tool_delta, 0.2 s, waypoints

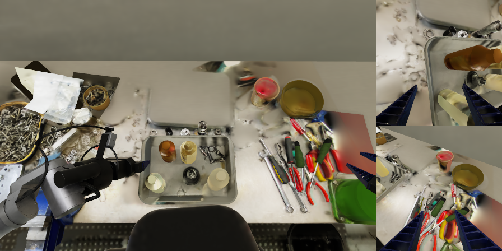R 477 630 138, -47 58 67, 82 1 57, 57. L -171 754 160, 43 80 42, 90 -43 -9, 82. Camera 866, 0 93 36, 100 0 0

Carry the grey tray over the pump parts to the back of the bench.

R500500500500500500499 L487493494500502487501
